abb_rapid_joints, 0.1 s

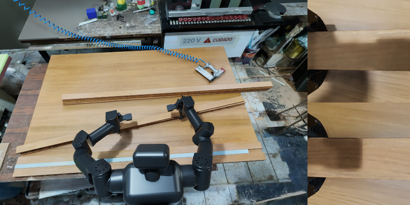R joints -56 -23 55 -44 35 4 74, 562 -263 13, 1 0 -100, 98 18 1, 60. L joints -55 42 -78 -89 -7 55 -63, 467 261 15, 1 0 -100, -98 -18 -1, 60. Camera -108 -2 1424, 50 -3 -87, -6 -100 0
T_ROB_R: MoveAbsJ [-55.6,-22.6,55.3,-43.7,35.1,4.3,74.4], vmax, fine, tool0;
T_ROB_R: g_MoveTo 60.3;
T_ROB_L: MoveAbsJ [-55.4,42.4,-77.6,-88.7,-7.1,54.6,-62.9], vmax, fine, tool0;
T_ROB_L: g_MoveTo 59.9;

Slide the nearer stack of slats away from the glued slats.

T_ROB_R: MoveAbsJ [-51.8,-26.0,54.4,-52.6,35.2,8.7,76.3], vmax, fine, tool0;
T_ROB_R: g_MoveTo 59.1;
T_ROB_L: MoveAbsJ [-54.5,43.6,-77.7,-91.2,-7.1,55.5,-62.8], vmax, fine, tool0;
T_ROB_L: g_MoveTo 59.2;
